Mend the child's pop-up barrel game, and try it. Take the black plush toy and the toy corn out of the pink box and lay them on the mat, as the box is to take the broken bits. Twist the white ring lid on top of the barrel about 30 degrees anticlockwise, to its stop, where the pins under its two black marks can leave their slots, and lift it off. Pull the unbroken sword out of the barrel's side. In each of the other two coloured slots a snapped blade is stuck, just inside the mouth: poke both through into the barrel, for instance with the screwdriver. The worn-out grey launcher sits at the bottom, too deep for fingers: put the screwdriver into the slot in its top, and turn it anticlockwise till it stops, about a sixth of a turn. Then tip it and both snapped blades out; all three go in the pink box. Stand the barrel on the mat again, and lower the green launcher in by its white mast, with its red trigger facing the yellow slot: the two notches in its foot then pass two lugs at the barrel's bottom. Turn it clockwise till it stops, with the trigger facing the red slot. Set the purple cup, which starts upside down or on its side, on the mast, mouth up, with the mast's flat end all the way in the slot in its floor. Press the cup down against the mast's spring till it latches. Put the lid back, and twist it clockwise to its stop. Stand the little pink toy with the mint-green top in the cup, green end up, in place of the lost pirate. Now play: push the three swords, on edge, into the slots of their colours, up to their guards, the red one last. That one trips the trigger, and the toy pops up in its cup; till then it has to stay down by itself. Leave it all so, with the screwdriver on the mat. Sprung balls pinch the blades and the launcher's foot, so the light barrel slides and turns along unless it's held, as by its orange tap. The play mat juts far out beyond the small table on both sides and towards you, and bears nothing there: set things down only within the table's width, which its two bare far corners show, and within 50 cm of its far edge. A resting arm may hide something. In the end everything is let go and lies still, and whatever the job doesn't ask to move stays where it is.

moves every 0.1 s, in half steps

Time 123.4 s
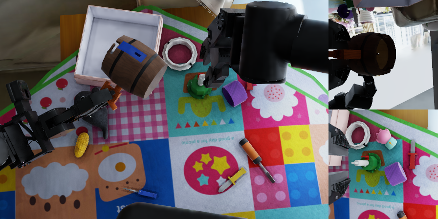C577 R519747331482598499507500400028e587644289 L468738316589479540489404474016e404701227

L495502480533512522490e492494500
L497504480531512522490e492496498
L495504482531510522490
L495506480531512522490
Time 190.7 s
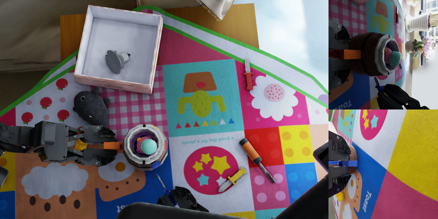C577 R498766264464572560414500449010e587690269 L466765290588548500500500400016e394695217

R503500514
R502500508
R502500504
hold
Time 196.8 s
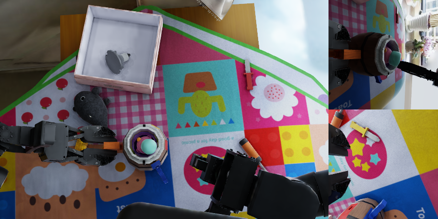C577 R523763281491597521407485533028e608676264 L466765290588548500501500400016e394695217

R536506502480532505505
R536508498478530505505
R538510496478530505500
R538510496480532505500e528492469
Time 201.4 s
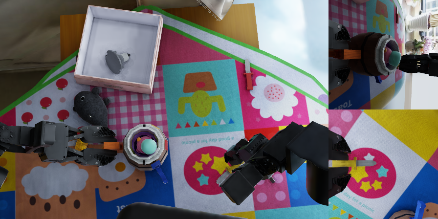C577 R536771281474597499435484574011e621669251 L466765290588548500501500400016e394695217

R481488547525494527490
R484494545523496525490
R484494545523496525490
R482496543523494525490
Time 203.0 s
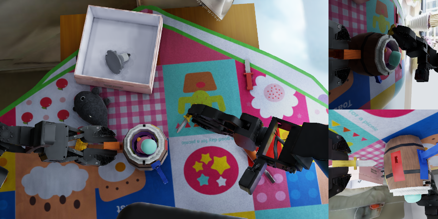C577 R511765312414534539474406523011e614682251 L466765290588548500501500400016e394695217

R465508522519494523490
R481510513513498513490
R485510509509498511490
R482506507511496513490
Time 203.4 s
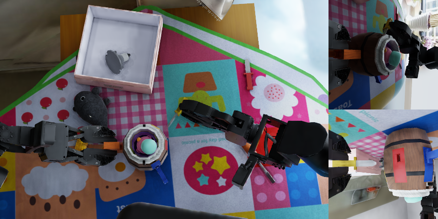C577 R505765315409515539488401510011e604690254 L466765290588548500501500400016e394695217

R480506507509496511490
R488508507508498508490
R490504505506498506490
R488504505506498506490
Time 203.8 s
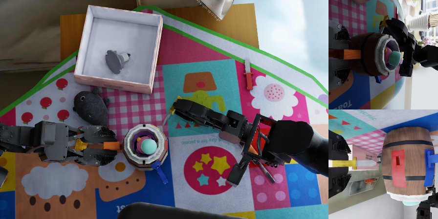C577 R502766316408508538494400505011e599693255 L466765290588548500501500400016e394695217

R488502505508498506490
R486502505508498506490
R492502506504500506490
R496502504
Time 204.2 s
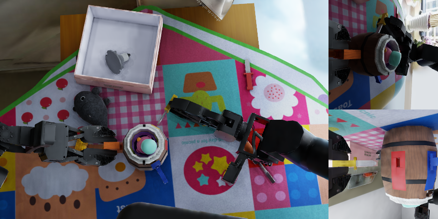C577 R499766317407501538499400500011e593696257 L466765290588548500501500400016e394695217

hold
hold
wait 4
R498500496500496498490
R496500492500492498490
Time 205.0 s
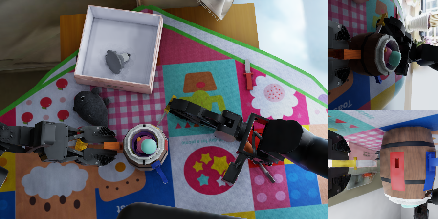C577 R499766317407501537499400501012e593696257 L466765290588548500501500400016e394695217

R497500490
R496500492
R493500488
R493502484
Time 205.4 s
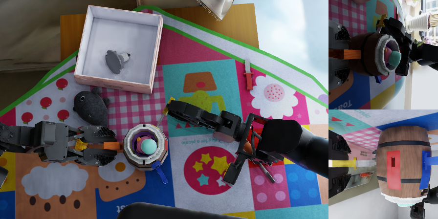C577 R498766315406502535498400500011e593696257 L466765290588548500501500400016e394695217

R495504484
R493504484
R493502486
R493502484
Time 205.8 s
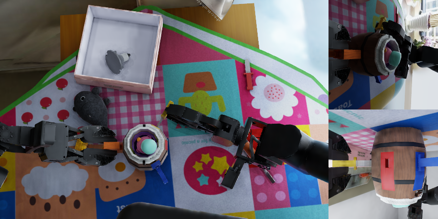C577 R497766313406502535498400500012e594696256 L466765290588548500501500400016e394695217

R491500481
R491502481
R491502481
R491502481
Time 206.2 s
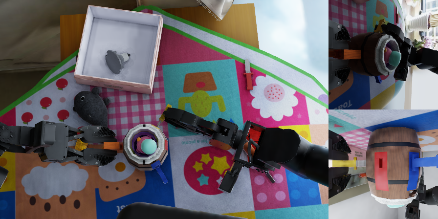C577 R495766311406502535498400500012e595696255 L466765290588548500501500400016e394695217

R489500481
R491500483
R491502481
R491502479
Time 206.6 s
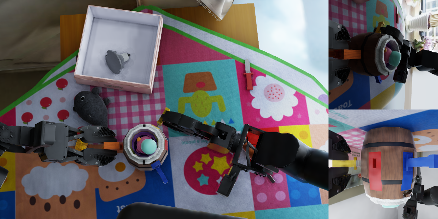C577 R494766309406502535498400500012e595697254 L466765290588548500501500400016e394695217

R489502479
R491500483
R495500488
R496502492
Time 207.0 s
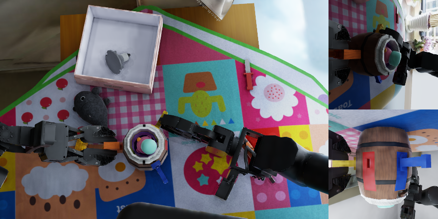C577 R493766307406502535498400500012e596697253 L466765290588548500501500400016e394695217

R496502492
R496502492
R498502492
R498500496
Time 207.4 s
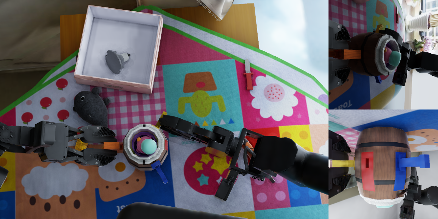C577 R493766307406502535498400500012e595697253 L466765290588548500501500400016e394695217

R498500496
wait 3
R500500498500500500514
R500500498500500500513
R500500498500500500510
R504500508
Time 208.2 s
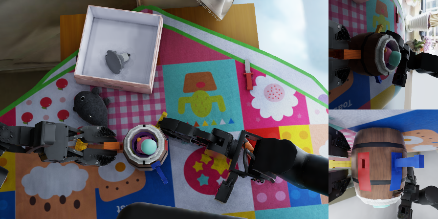C577 R492766305406502534498400501022e596697253 L466765290588548500500500400016e394695217

R504500508
R504500508
R502498506
R500498504
hold
R512498501
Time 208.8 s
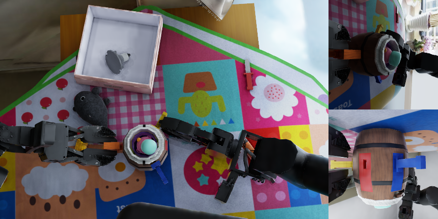C577 R493767306406502534498400501022e596697253 L466765290588548500500500400016e394695217

R524496497
R532484498500500498500
R528474499498500494500
R524480505499498480500
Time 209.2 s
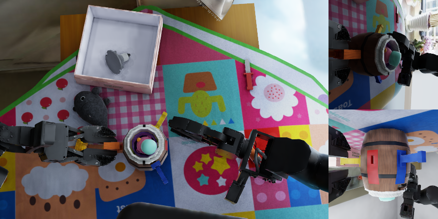C577 R499765306406507535493400502022e602692252 L466765290588548500500500400016e394695217

R521488511502498468500
R525490517504498464500
R527490517502498464500
R535492522502498462505
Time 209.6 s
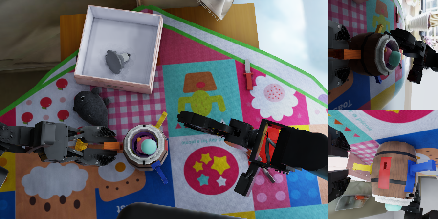C577 R506765309412533534465406501022e612683252 L466765290588548500500500400016e394695217

R541492524502498462505
R548492531502498464505
R552492531504496464500
R556494535504498462500
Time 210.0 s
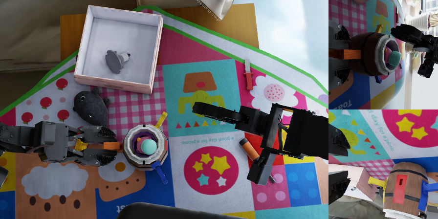C577 R517766315424556533440420500027e617674253 L466765290588548500500500400016e394695217

R558494535502498462500
R558494535502498462500
R562496539502498462500
R560496535502498462500
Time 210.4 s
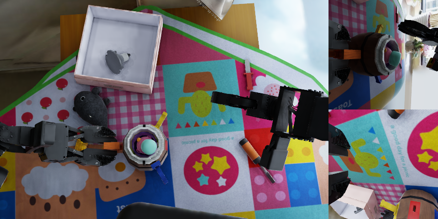C577 R528766321440573533422437499027e619668255 L466765290588548500500500400016e394695217

R560496537504498462500e500492508
R554498533502498462506e495498510
R545500528502498466506
R527500517501498478500
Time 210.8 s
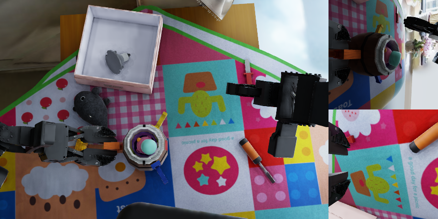C577 R541767327464587533407462497032e618667257 L466765290588548500500500400016e394695217

R525500517501500478500
R527504515501500476500
R521504513501498478500
R516506507499498484500
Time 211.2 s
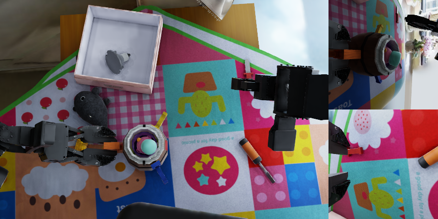C577 R546767330477591534403477497033e616667260 L466765290588548500500500400016e394695217

R512506505499498484500
R514506505501500482500
R512506505501498480500
R512506505499498480500
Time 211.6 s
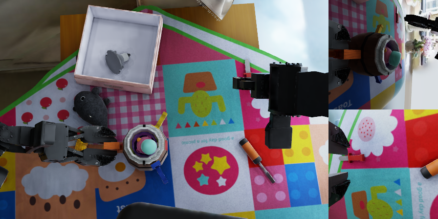C577 R548768332489594534401490496033e614668263 L466765290588548500500500400016e394695217

R512506505499498482500
R514506505501500482500
R508506500501500488500
hold
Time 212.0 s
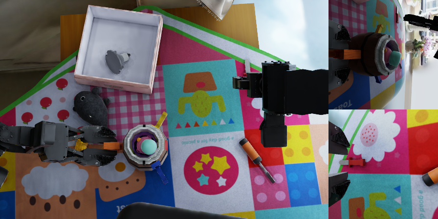C577 R549769332498594534400499496033e611669266 L466765290588548500500500400016e394695217

hold
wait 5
R500516506
R501530512
R502526506
